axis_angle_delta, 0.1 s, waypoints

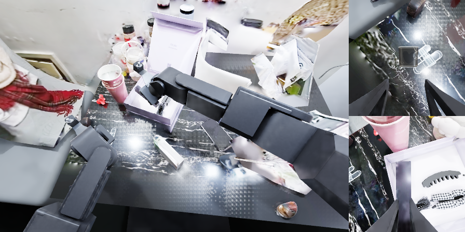R 591 126 130, 31 48 -82, 79 -61 -6, 14. L 411 296 84, 29 32 -90, 75 -66 0, 54. Base. Camera 219 25 614, 50 0 -87, -1 -100 0

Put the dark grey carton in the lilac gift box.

right position: 1.7 2.0 -0.8; rotation: -0.07 -0.18 0.98 5.3; gripper: 0.9
left position: 0.0 0.0 -0.1; rotation: 0.50 0.80 -0.32 0.6; gripper: 5.5
base: 0.0 0.0 0.0
